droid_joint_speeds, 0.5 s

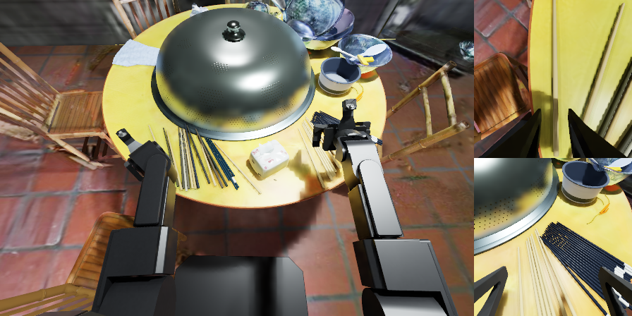R joints -7 9 1 -86 -1 -1 36, 614 -268 119, 84 -9 -53, -1 -99 14, 99. L joints 9 3 4 81 -3 45 -59, 519 299 39, 33 37 -87, 75 -66 0, 29. Torso joints 20. Base. Camera 220 24 626, 49 0 -87, 1 -100 1

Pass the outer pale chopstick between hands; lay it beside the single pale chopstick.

[0.00, 0.00, 0.00, 0.00, 0.00, 0.00, 0.00, 0.01, 0.04, -0.07, -0.06, -0.10, 0.15, 0.06, 0.08, 0.75, 0.000, 0.001, 0.000, 0.000]
